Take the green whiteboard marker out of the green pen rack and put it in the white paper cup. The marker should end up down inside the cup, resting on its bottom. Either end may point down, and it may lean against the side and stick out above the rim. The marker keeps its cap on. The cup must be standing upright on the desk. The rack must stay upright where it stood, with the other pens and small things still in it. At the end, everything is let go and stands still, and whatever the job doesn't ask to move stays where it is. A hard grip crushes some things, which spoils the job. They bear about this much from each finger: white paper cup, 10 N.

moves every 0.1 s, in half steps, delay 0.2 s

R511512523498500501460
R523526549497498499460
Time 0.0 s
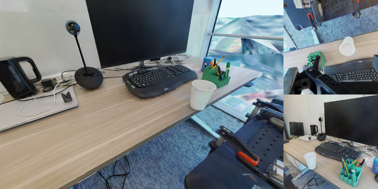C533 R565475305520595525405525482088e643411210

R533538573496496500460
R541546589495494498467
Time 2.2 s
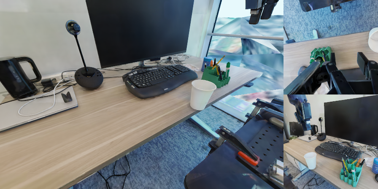C533 R589503354522597512409525467042e629400247

R535534589494490496500
R528528577494492496500
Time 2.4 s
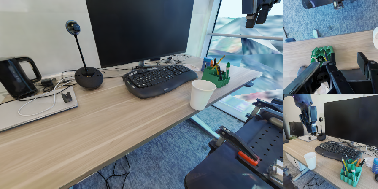C533 R591506359522597510409525465042e628400252

R531532578495492498500
R532534582495492498500
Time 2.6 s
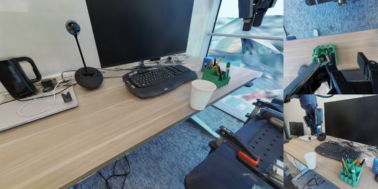C533 R593508364523597509410525464042e627400257

R535538589494492496500
R530530576495494498500
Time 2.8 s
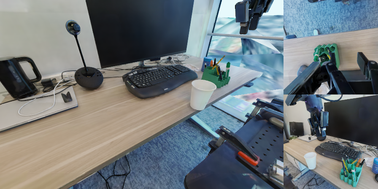C533 R595511369523597508411524462042e626401263

R531536578495494498500
R533540579495492498500
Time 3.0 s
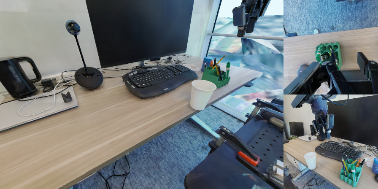C533 R597513372524597507411524461042e626402267

R538544586496492495500
R533538573497492497500
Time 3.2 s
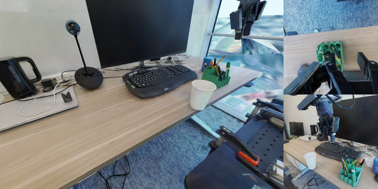C533 R600517378524597505412523459042e625404274

R533544573497494497500
R535550572497494497500
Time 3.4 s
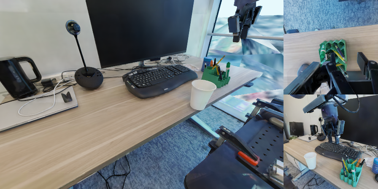C533 R602520383524597504412523458042e625405279

R535552572499494496500
R531544563
